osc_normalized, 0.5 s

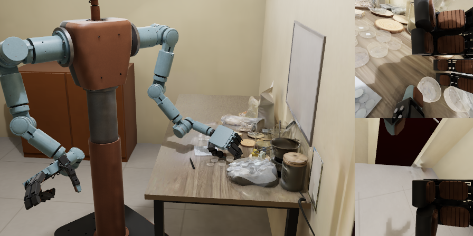R 465 -453 178, 67 23 -70, -22 97 11, 144, tips -79 -43 124, -125 -203 92, -101 -217 86, -14 -82 62, 5 -92 53. L 440 448 18, -10 54 -84, 92 37 13, 37, tips -71 76 105, -76 126 112, -51 131 109, -12 82 61, 8 91 52. Base. Head 49 46. Camera 1498 -896 840, -69 64 -34, 68 73 0

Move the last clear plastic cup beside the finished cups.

[0.000, 0.000, 0.000, 0.000, 0.000, 0.000, -0.99, 0.000, 0.000, 0.000, 0.000, 0.000, 0.000, 0.000, 0.000, 0.000, 0.000, 0.000, 0.000, 0.000, 0.000, 0.000, 0.018, 0.004, 0.150, -0.005, -0.021, 0.004, 0.51, 0.000, 0.000, 0.000, 0.000, 0.000, 0.000, 0.000, 0.000, 0.000, 0.000, 0.000, 0.000, 0.000, 0.000, 0.000, 0.000, 0.000, 0.000, 0.000, 0.000]
